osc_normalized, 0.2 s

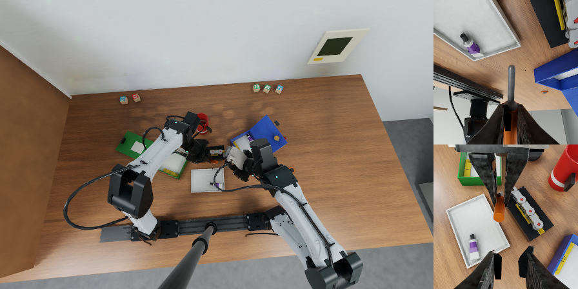R 231 -89 194, 36 60 -71, 86 -51 1, 29. L 264 -6 136, -31 -53 -79, 87 -50 0, 14. Camera 55 -27 896, 34 -2 -94, -8 -100 -1

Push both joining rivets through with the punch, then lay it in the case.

[0.000, 0.001, 0.002, 0.000, 0.000, 0.000, 0.44, -0.018, -0.049, 0.007, -0.036, 0.015, -0.002, 0.87]
